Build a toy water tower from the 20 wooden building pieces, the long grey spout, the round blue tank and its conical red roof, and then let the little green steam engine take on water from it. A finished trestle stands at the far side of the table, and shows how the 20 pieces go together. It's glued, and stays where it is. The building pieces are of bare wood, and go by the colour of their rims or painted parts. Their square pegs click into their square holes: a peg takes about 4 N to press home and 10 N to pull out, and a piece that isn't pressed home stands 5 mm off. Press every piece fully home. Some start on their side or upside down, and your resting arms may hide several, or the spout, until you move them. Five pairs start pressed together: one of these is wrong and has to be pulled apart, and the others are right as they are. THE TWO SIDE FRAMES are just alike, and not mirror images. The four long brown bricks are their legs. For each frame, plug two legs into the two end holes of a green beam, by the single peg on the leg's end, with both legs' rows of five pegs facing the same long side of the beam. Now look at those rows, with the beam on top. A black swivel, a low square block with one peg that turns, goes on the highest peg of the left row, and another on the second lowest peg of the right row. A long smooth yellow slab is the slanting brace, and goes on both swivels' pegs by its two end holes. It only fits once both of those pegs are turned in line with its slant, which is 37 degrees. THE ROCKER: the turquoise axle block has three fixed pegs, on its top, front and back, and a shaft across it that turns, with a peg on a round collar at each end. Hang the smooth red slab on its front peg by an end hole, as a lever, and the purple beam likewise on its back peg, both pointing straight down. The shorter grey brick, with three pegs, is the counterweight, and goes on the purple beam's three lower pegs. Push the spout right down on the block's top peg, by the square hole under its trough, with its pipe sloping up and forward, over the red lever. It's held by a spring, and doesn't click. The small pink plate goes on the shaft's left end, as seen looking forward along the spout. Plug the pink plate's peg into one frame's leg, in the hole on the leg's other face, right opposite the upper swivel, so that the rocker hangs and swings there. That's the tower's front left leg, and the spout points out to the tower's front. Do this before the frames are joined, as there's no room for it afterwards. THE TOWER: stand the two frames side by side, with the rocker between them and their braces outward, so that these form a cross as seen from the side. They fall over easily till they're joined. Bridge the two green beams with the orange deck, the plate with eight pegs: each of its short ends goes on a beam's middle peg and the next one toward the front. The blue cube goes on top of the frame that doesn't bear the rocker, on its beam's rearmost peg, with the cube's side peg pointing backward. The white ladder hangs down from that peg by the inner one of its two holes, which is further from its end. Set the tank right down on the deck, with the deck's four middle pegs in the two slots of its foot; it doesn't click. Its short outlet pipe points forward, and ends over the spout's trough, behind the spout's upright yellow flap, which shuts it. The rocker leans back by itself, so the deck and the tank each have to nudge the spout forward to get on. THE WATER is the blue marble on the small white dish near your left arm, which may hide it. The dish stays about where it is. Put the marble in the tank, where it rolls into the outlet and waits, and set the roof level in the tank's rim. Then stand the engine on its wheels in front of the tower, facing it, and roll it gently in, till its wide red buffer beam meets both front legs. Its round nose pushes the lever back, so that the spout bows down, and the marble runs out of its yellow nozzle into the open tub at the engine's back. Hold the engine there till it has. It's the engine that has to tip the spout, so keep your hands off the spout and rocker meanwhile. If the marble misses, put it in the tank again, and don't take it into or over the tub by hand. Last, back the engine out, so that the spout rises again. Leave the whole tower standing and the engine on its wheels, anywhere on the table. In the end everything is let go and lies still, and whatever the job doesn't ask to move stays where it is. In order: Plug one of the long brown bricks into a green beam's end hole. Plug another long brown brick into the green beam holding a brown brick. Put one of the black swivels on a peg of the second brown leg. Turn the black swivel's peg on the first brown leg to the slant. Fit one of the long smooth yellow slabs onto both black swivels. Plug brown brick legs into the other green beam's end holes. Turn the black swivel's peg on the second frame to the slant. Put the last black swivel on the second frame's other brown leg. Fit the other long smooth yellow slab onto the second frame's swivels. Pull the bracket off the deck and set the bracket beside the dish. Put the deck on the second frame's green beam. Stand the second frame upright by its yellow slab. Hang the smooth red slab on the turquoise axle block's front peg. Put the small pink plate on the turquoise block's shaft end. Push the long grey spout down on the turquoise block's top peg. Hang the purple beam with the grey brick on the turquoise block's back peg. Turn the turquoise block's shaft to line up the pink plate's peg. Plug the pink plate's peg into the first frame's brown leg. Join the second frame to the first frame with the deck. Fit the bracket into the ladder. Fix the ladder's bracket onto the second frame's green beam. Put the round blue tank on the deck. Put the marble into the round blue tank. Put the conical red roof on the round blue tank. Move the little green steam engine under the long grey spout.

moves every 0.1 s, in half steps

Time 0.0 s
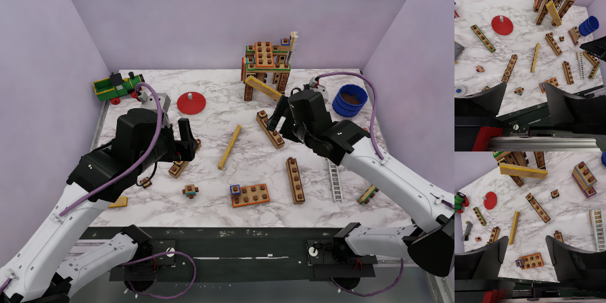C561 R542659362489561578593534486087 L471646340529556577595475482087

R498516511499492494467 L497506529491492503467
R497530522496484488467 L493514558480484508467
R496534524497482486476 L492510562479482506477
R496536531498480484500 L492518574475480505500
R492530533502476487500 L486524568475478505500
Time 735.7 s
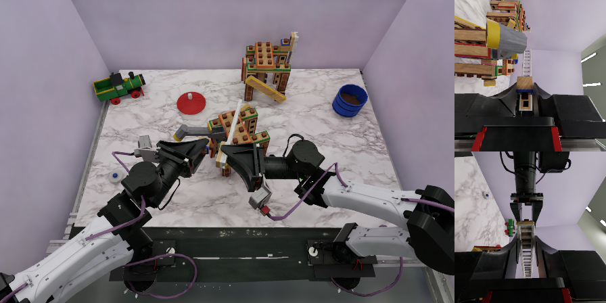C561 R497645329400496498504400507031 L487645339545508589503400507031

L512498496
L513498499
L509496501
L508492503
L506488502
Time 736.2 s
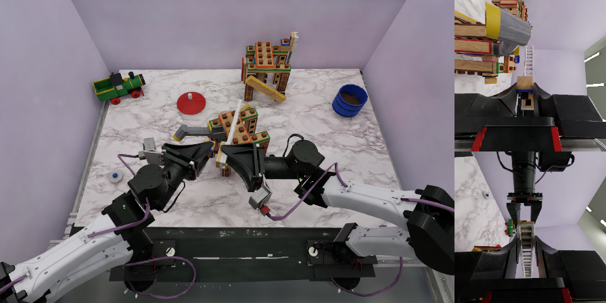C561 R497645329400496498504400507031 L490647338544510589505400508031

L506486502
L503486502
L502486504
L501486503
L501486503
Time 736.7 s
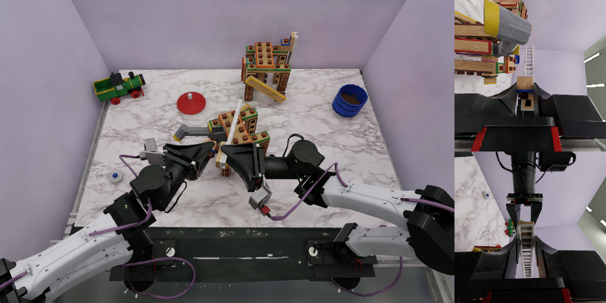C561 R497645329400496498504400507031 L490647338543510590505400508031

L502486501
L502486501
R500496500 L502486501
R500494500 L502488501
R500494500 L500492500
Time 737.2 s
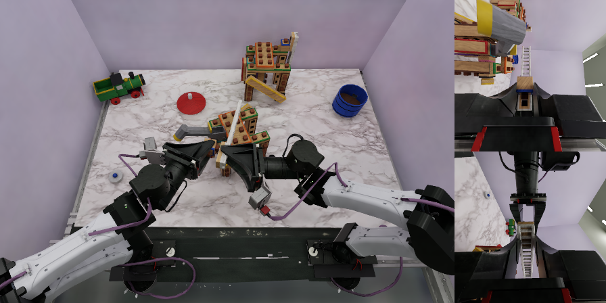C561 R497645329400496498503400508031 L490645338543508590504400507031

R499494502
R500494500
hold
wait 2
R497490493503498502490 L509510494498506503490
R493482488505494503490 L519520486496512507490
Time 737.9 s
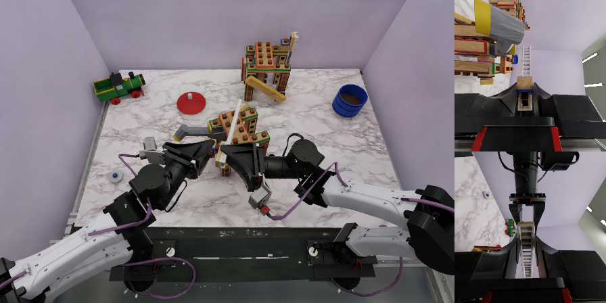C561 R497645329400496498504400507031 L490645338543508590504400507031

R494480487506492506490 L516524487496510507490
R496480485506492506490 L513528492494508508490
R496478485507494507490 L508534496493504510490
R496476488509496508490 L505536496493502510490
R497472486509494508490 L504540498492502512490
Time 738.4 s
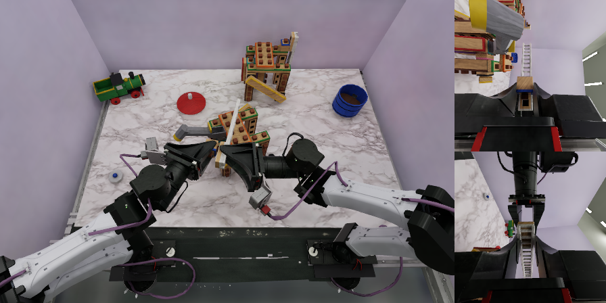C561 R496644329400496496504400507031 L491645337544508589504400507031

R497470483511494509490 L504542498491502513490
R497476491507496507490 L504536498493504510490
R499482494506498506490 L505530496493504507490
R499486497504500505490 L508524496494506506490
R500490500502500504490 L508520496495506504490
R499496504501502503490 L509516494496506502490
R500500507500504500490 L510510492497508501490
R502504508498504499490 L510506492498508499490
R500504507 L510506492500508500490
R500504507 L510506492499508502490
R501504506 L510506492499508502490
R500504507 L510506492498508499490
R500504507 L510506492498508499490
R499504504 L510506492500508500490
R499504504 L510506492499508502490
R499504504 L510506492499508502490
R501504506 L510506492500508500490
R501504506 L510506492500508500490
R499504504 L510506492500508500490
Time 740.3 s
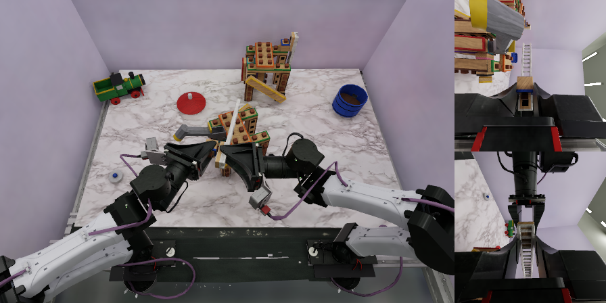C561 R496644329400496496504400507031 L492645337545508589504400507031

R499502504 L510506492500506500490
R499502504 L509506494500506500490
R499502504 L509506494
R499502504 L507504493
R499502504 L507504493
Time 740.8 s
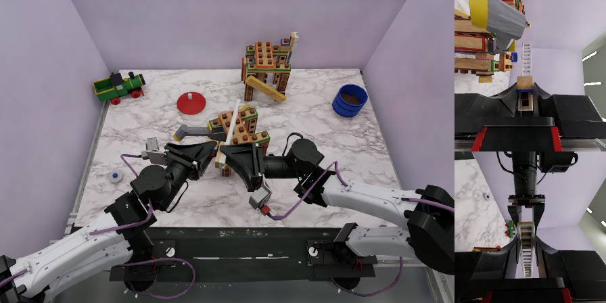C561 R496645329400496496503400508031 L492645337545508589503400507031

R501500506 L506504494
R499500504 L506504494
R493500496500498500490 L527504474497520501490
R487500487500494500490 L548504457497534501490
R486500488500494500490 L563508441495544497490
R484500487498494499490 L575512427494552494490
R486498488498494499490 L573510431495546497490
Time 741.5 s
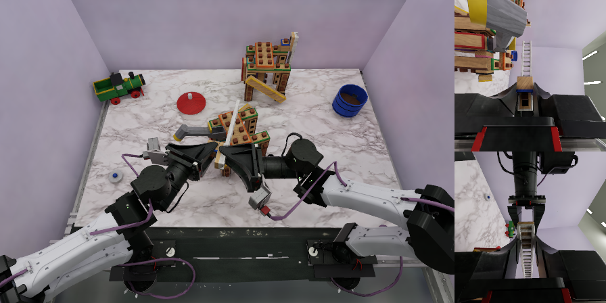C561 R496645328400497495503400508031 L493646337546508588503400507031

R486498488498494499490 L571508432497542501490
R486494488499494502490 L570502434499544504490
R486494488 L569500436500548507490
R487494491 L568500437500554507490
R487494491 L568500437500558507490
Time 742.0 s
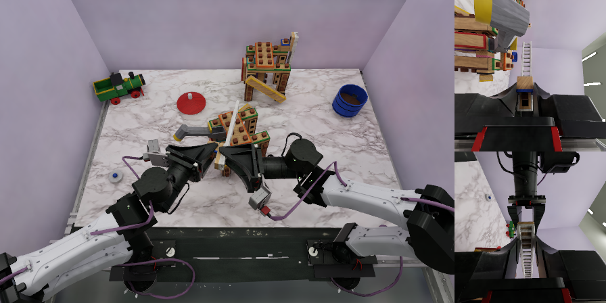C561 R496645328400497495502400508031 L492646336545508589503400508031

R487494491 L566500436498560503490
R488492489 L568502434497560498490
R487492487501494503490 L570500431497554501490
R487492487501494503490 L571500429499548502490
R493492493501496503490 L548496453501534503490
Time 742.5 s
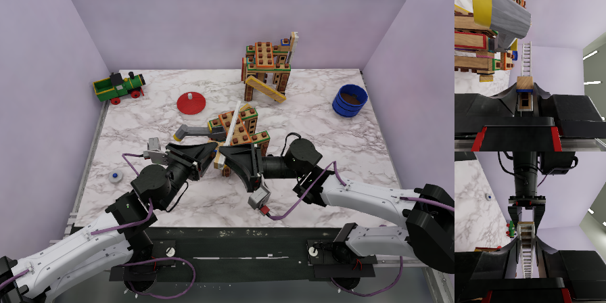C561 R496646329400497495502400508031 L492646337547508588503400508031

R499492497501498503490 L528494473501522503490
R502492501501500503490 L517492485502514501490
R503492502 L504492493502506501490
R505492503501502503490 L493490503503500502490
R506492502 L484490509503494502490
R506492502 L478488512503490502490
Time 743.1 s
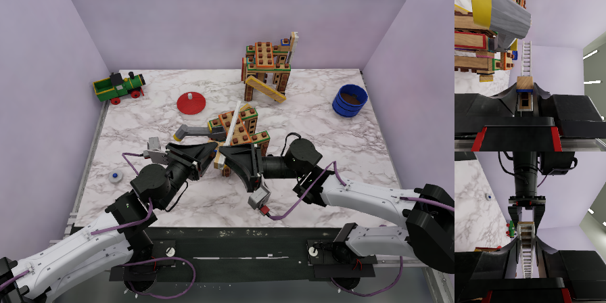C561 R496646329400497496502400508031 L493646337548508587503400508031

R508492503501502503490 L472490517503486502490
R508492503 L470492521502482504490
R508492503 L470492521502482504490
R508492503 L470492521502476504490
R508492503 L470492521502470504490
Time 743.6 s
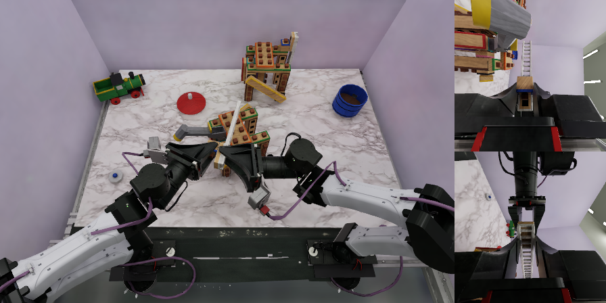C561 R496646329400497496502400508031 L493646337548508587503400508031

R507492500 L473492518502472504490
R506492499 L476492515503476502490
R502492497 L479488513503482502490
R502492497501500503490 L481490511503484502490
R502494497 L481490511503484502490
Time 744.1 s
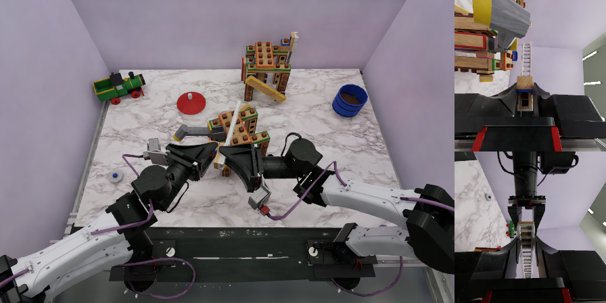C561 R496645329400497495502400508031 L492646337546508588503400508031

R502494497 L481490511503484502490
R502494497 L481490511503484502490
R502494497 L481490511503486502490
R502494497 L481490511503486502490
R502494497 L482490512502486501490
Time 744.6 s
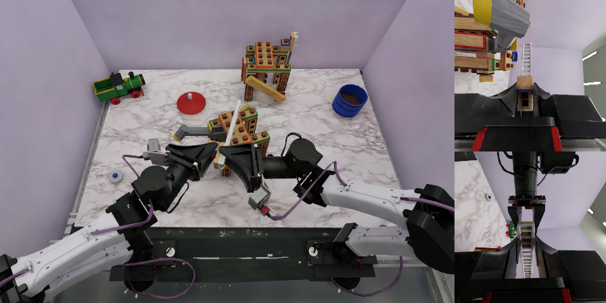C561 R496645329400497495502400508031 L492646337546508588503400508031

R502494497 L482492512502486501490
R502494497 L482494512501486503490
R501496498 L482494512502488501490
L484496513501490503490
L484500513499490502490
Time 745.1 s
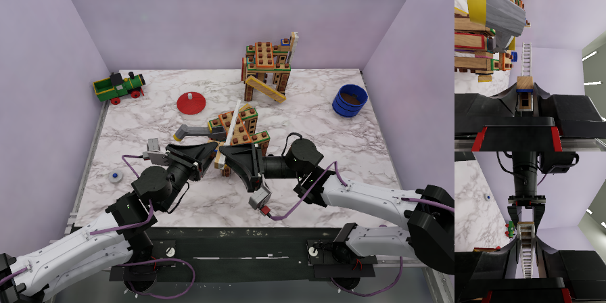C561 R496645328400497495503400507031 L493645337545508589503400507031

L487500513499490502490
L486502510500490500490
L488502511500492500490
L486502510500492500490
L489502509500492500490
L489502509500492500490
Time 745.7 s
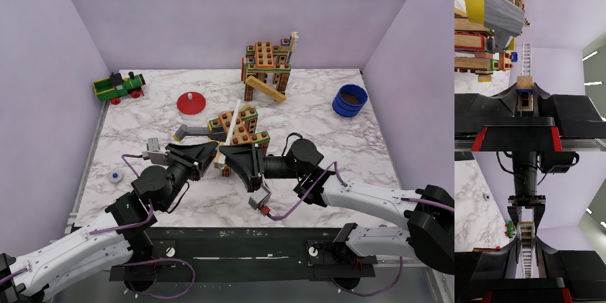C561 R496644328400496496504400507031 L493645337545508589504400507031

L489504509500492500520
L489502509500492500520
L489502509500492500519
R500502493 L505502496
R498504489504492498490 L518502488498512499500
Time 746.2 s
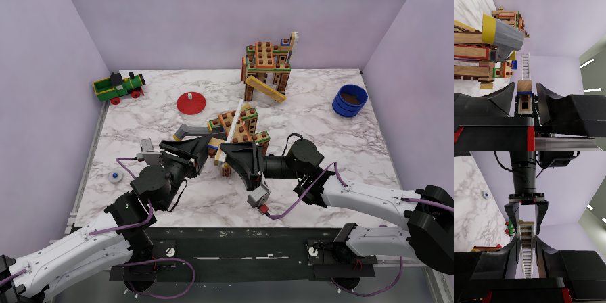C561 R496644330400495499504401509031 L488644340536507593503400506050

R498504489504492498490 L521502487498514499500
R498504489504492498490 L519502486498514499500
R498504489504494498490 L518504488498512499500
R497504493 L514502490498510499500
R499504497 L509502494500506500500
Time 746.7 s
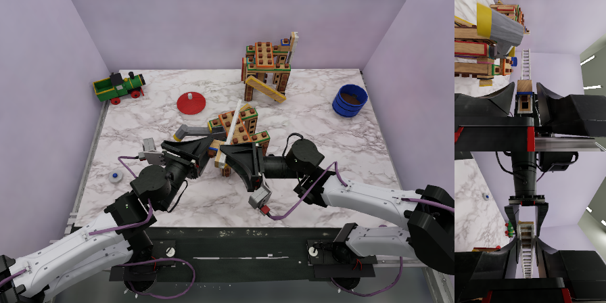C561 R496644329400496496504400508031 L490644338540507591503400506050

L505502496
L502502497
L500502500
R499504502
hold
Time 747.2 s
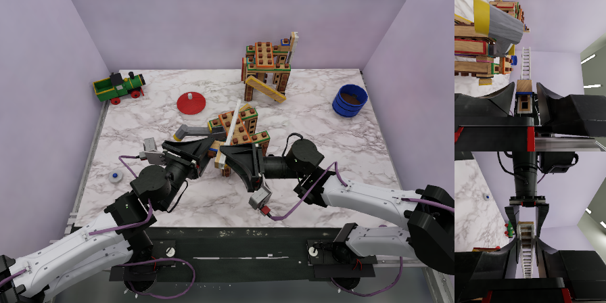C561 R496644329400496496504400507031 L490644338541507591503400507050

hold
hold
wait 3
L493500493
L488498485
L482500481
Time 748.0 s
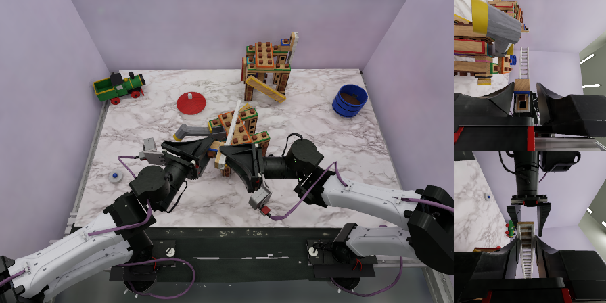C561 R496645328400496496503400507031 L490643337542506591502400506050

L481508478
L480514480497500505500
L482514481497498505500
L482512481497498505500
L482512481495498504500
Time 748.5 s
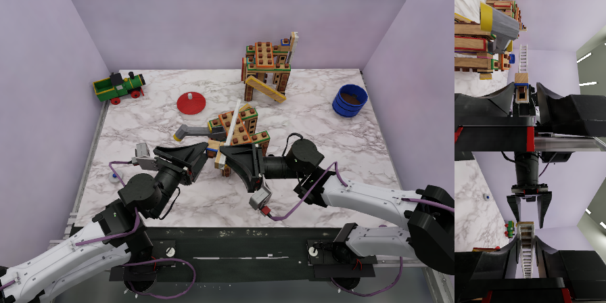C561 R496644328400496495504400507031 L487642333543504590501400504050

L479512481495498504500
L479512481495498504500
R496494514490500493490 L484514487494498506522
R491482525483500489490 L492520494493498507522
R488468528477500485490 L496522499493496507515
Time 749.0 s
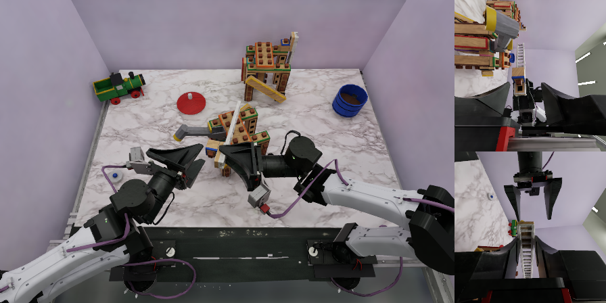C561 R496645330400500497500401511031 L484641330543504590501400504071

R488456528475498483490 L496518499494496506500
R492464519469496482490 L497514501495498504500
R497472512464494478490 L496514502495498504500
R505472503461494476490 L496512502
R509468497459492475490 L497508501
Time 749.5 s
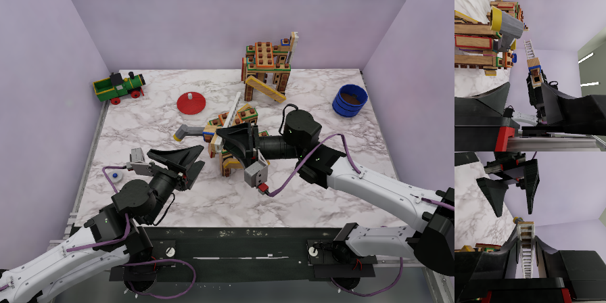C561 R495636336400510498490404527031 L484643330542507590503400506071

R518466488456494476490 L510506499504508515500
R525466481454492475490 L520504499509516526500
R533466469452494475490 L528502497517524535500
R540462462450494474490 L537498496521532540500
R547462452449494476490 L538488489526538541500
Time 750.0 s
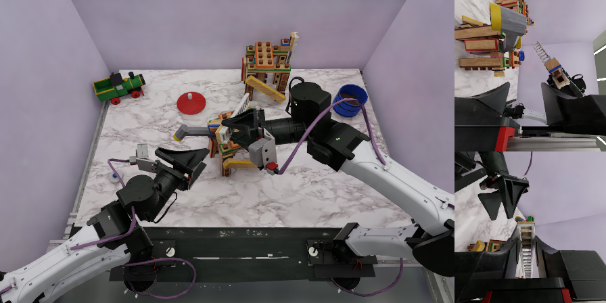C561 R499626335403522495479415548031 L487648330548512587519402503071

R553462442449494476490 L539480488529542539500
R555472438446494476490 L539476485533542537500
R555480436443494474490 L537478484535544538500
R543502447440494475490 L537474484539544535500
R531522461437496475490 L533468486541544532500
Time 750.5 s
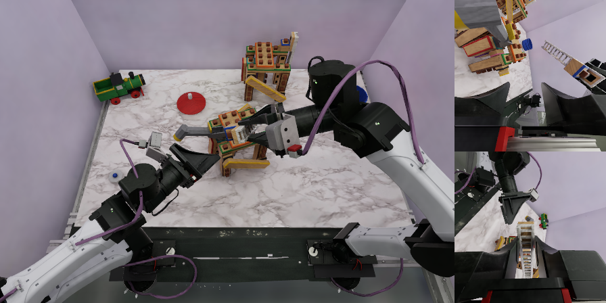C561 R509618329406532491470433568031 L492650329562516577542410485071

R514552478435496476490 L530466487543544529500
R507564490433498475490 L528462487546546528500
R499560497435498478490 L524458489548546525500
R497550498439498483490 L524456489552546523500
R496544499440500486490 L522456488553546521500
